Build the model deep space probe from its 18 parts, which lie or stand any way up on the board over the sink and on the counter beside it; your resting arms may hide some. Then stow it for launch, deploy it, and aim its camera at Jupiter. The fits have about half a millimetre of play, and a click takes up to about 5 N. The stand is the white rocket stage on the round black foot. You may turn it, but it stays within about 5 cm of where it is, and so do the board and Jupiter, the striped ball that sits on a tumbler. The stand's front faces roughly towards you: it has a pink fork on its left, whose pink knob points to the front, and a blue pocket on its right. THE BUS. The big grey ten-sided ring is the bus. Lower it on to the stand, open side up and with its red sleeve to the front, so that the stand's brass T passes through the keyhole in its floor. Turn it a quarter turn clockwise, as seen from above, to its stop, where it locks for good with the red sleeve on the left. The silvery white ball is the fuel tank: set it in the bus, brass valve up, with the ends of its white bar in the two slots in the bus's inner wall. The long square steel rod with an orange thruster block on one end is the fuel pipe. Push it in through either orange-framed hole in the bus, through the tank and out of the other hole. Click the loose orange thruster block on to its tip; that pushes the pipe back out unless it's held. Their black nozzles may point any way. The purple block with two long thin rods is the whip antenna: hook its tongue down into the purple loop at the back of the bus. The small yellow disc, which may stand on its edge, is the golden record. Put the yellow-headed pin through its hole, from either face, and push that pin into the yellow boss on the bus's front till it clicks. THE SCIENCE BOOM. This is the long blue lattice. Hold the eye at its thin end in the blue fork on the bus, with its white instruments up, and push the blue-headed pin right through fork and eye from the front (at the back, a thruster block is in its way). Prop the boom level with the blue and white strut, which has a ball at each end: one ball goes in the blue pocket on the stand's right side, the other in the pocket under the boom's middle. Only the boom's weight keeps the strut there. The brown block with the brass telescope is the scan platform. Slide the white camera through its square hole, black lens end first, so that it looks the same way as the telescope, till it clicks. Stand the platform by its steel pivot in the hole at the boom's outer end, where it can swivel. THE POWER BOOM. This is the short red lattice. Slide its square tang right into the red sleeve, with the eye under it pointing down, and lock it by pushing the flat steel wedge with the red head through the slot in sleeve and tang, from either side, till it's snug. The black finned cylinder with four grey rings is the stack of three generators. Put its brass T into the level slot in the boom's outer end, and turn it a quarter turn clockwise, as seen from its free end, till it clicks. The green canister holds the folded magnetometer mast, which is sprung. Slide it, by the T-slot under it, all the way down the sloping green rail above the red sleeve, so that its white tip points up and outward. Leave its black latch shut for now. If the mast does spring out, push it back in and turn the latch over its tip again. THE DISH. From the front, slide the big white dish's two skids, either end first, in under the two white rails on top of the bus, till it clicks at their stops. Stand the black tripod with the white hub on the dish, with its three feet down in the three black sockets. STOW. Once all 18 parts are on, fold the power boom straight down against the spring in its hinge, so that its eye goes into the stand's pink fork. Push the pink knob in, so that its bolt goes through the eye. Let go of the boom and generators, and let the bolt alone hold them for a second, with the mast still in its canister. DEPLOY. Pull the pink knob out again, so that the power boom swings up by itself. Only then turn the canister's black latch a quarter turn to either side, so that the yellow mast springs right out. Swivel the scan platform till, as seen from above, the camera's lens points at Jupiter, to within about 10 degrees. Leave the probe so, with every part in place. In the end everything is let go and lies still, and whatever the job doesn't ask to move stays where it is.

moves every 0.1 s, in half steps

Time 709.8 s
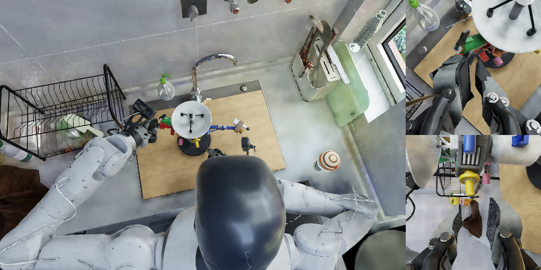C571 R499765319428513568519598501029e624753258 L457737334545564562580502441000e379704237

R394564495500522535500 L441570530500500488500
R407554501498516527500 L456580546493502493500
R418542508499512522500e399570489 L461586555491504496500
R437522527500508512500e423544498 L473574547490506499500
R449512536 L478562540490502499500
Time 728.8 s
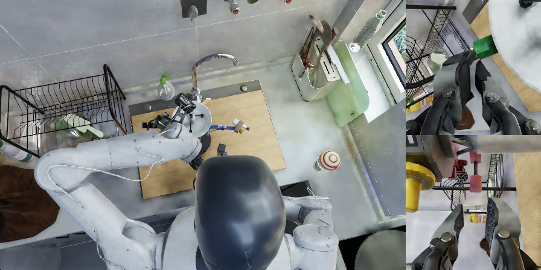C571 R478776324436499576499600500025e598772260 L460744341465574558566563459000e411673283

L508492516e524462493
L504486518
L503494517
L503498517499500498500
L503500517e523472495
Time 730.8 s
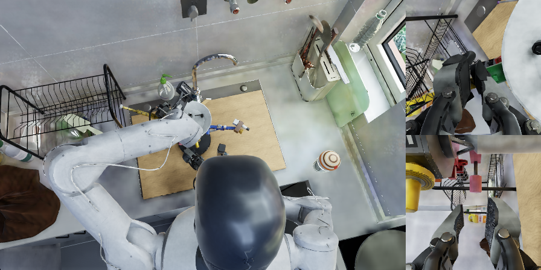C571 R478776324436499576499600500025e598772260 L461744351465575556567562459000e422661281

L492510502
L491510501
L494508499
L496506498
L498506497
L498506497
L499506498
L499506498
L499506498
L498506497
L498506497
L499506498
L499506498
L498506497
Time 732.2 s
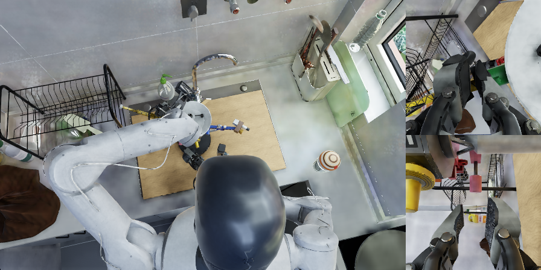C571 R478776324436499576499600500025e598772260 L461745351465575556567562459000e422661281

L505490485
L513474475
L521460469
L524450471
L516468483e513474480
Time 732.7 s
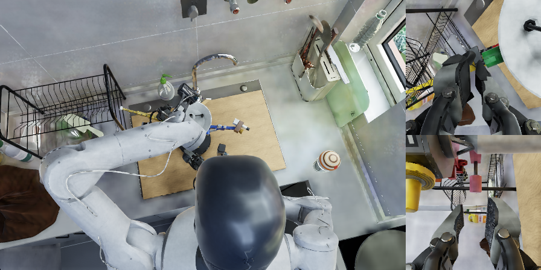C571 R478776324436499576499600500025e598772260 L464738345464576555567561458000e423657278

L508486498e512484488
hold
hold
hold
R514486484502500499515
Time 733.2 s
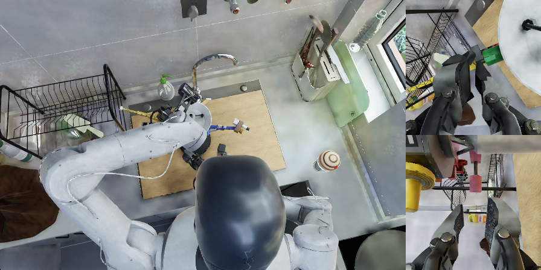C571 R479775323436499577499600501028e600771259 L464737345464576555567562459000e424656276

R530472469503500498515
R560462460515496493509
R584458460528494488500
R599458462533494482500
R606456463537494480500
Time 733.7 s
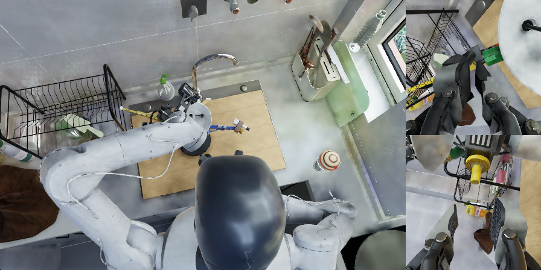C571 R496764313432489573507597522039e618761254 L464737345464575555567562459000e424656276

R609454463538492479500
R609458463538492479500e598396442
R610458465538494479500e586386433
R611460467538496479500
R610458465537494477500
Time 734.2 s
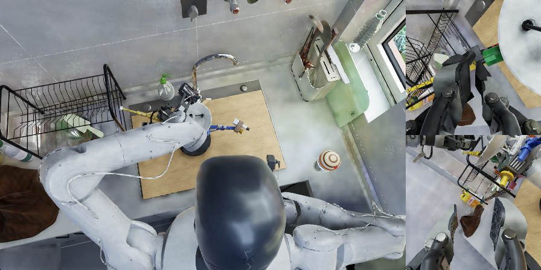C571 R523751303424475560518581556039e639733240 L464737345464575555567562459000e424656276

R611460467537496477500
R609458468540496478500
R609458468540496478500
R605462475537496477500
R599466481535496473500
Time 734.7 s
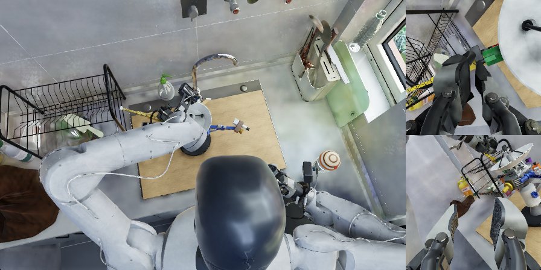C571 R546740294417469546524556579039e644704226 L464737345464575555567562459000e424656276

R572482503528498473500
R547496523522500475500
R514514545516502473500
R495528564512504469500
R476536583511502468500
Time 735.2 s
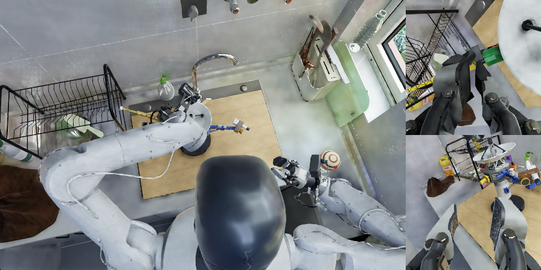C571 R555743303410487542536532588039e643699224 L464737345464575555567562459000e424656276

R468544597508504464500
R464542602507504465500
R463538600508504467500
R468528585509504473500
R472520569507502481500
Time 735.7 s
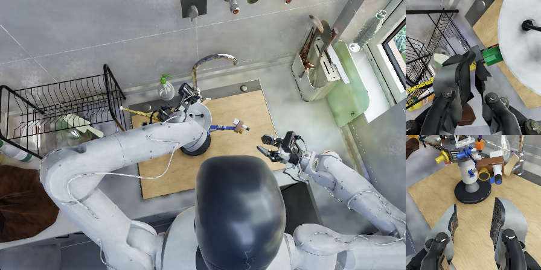C571 R548756325412513545547515587039e644716234 L464737345464575555567562459000e424656276

R484508538504502491500
R493496516
R500496504
hold
hold
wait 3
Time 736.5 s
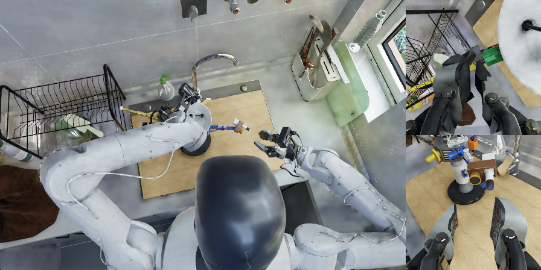C571 R546756329412514546547513587039e643719237 L464737345464575555567562459000e424656276

hold
hold
R491498508499500491518
R482496516497500480518
R473486517498500478512
R469482519500500477500
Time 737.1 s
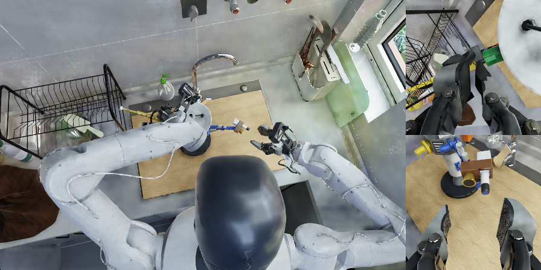C571 R544757332416529546550508586057e643722241 L464737345464575555567562459000e424656276

R469482519499500475500
R468482520499500475500
R467482518500498477500
R468482517499498479500
R480486510501500490500
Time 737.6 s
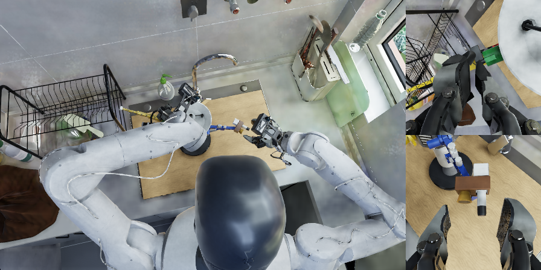C571 R538755337425547546552500586057e640728251 L464737345464575555567562459000e424656276

R489488505
hold
hold
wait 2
R484510508500496500500
R471520518
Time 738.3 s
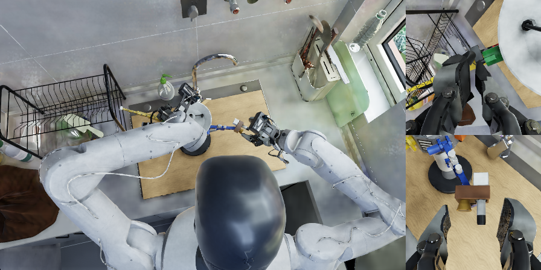C571 R536754338425547546551498586057e639729253 L464737345464575555567562459000e424656276

R468522517
R473518514498498501500
R479514511
R483512511
R491508505
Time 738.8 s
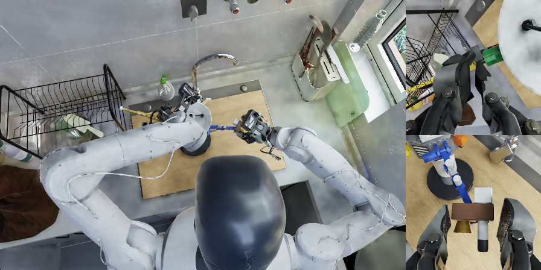C571 R530758342424547544550499587057e634734259 L464737345464575555567562459000e424656276

R497504502
hold
hold
R503504501
R503504501
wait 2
R503502501500500500495
R500502500500500500495
R500502500500500500492
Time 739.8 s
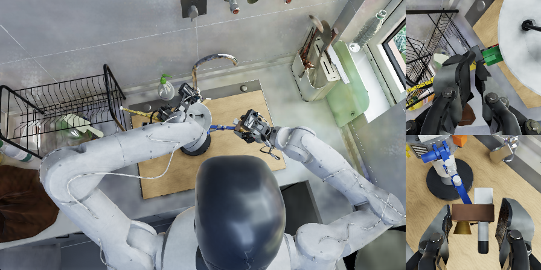C571 R530758342424547544550499587052e634734260 L464737345464575555567562459000e424656276

R500500500500500500492
R500500500500500500492
R500500500500500500492
R500500500500500500495
R500500500500500500495
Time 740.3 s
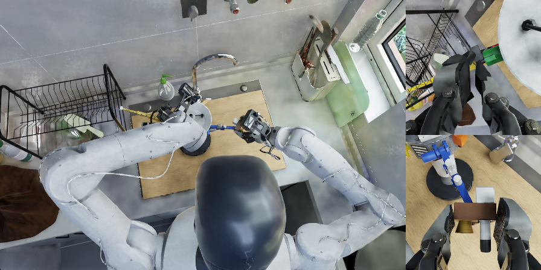C571 R530758342424547544550499587048e634734260 L464737345464575555567562459000e424656276

R500500500500500500506
hold
hold
hold
R499500498500488500500
R499500498500476500500
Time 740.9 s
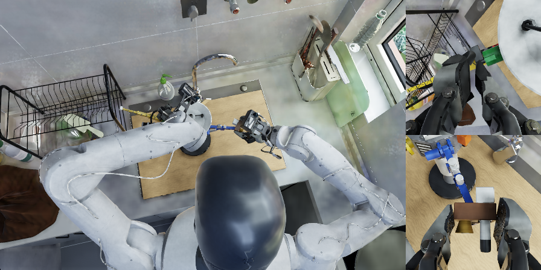C571 R529758341421547539544499590048e634734260 L464737345464575555567562459000e424656276

R501500502500474500500
R499500503500474500500
R499500503500486500500
R500500504
hold
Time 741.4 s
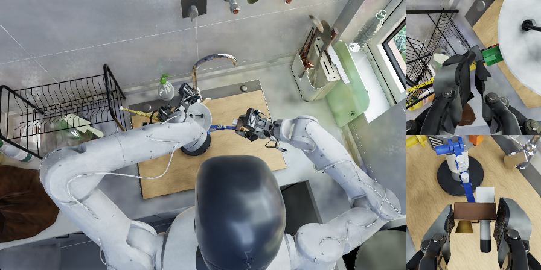C571 R530758341416547528531498595048e632734263 L464737345464575555567562459000e424656276

hold
R500500500500500500514
R500500500500500500509
R500500500500500500505
hold
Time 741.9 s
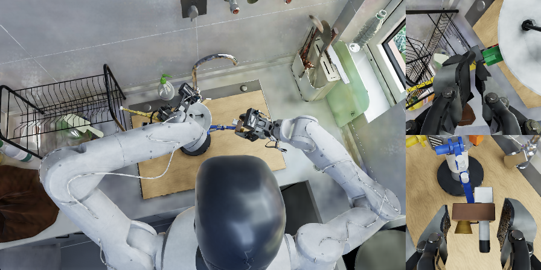C571 R530759341416547528531498595057e633734263 L464737345464575555567562459000e424656276

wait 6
R513492494
R527484490
R541474486
R547470485
R531482493
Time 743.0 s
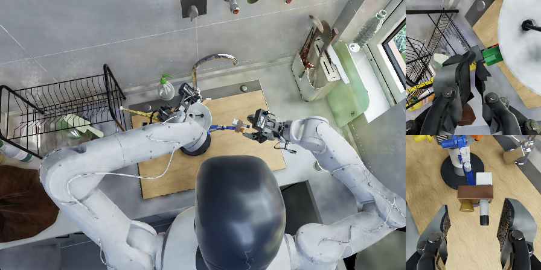C571 R536755339416547528531499595057e636730258 L464737345464575555567562459000e424656276

R512494500
hold
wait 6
R503480486 L495484484500500500540
R508462474 L488470470500500500540
R513452471 L487458463500500500535
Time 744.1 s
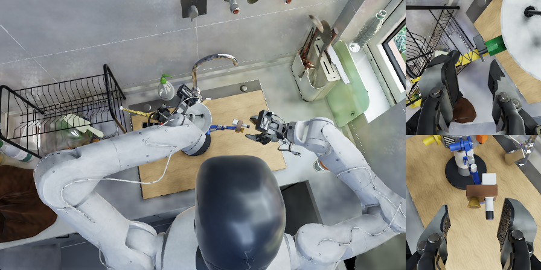C571 R538749335416547528531499595057e638727255 L463733341464576555567562458035e422654272

R514452470 L486456462500500500515e488470446
R513452471 L486456462502500499505e492468441
R514454473 L482456467
R509474485 L488474481
R506492499 L496492493
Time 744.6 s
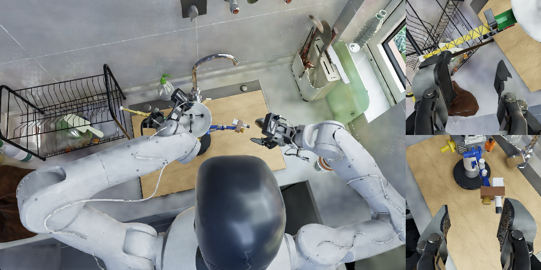C571 R541739329416547528531498595057e641722250 L460725333465575556567562459045e419649262

hold
hold
hold
hold
hold
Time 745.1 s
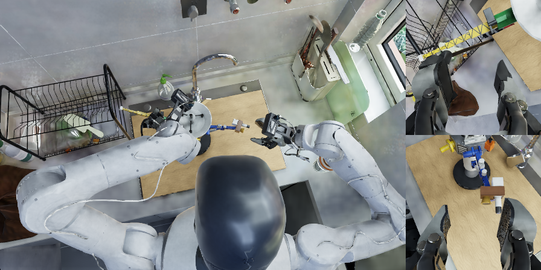C571 R541739329416547528531498595057e641722250 L460725333465575555567562458045e419649262

hold
hold
hold
hold
hold
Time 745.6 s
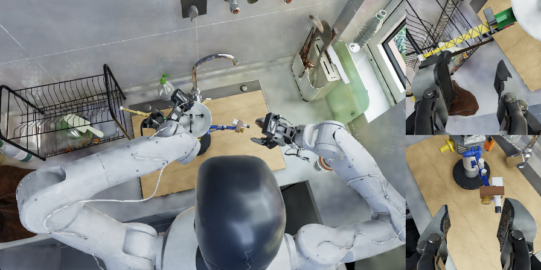C571 R541739329416547528531498595057e641722250 L460725333465575555567562458045e419649262

hold
hold
hold
hold
hold
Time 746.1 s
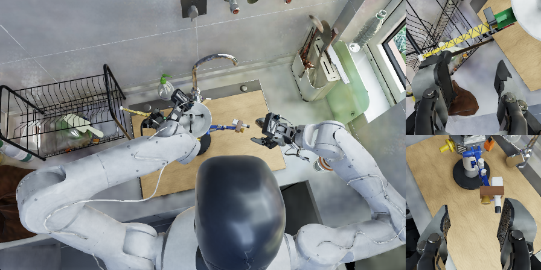C571 R541739329416547528531498595057e641722250 L460725333465575555567562459045e419649262

done
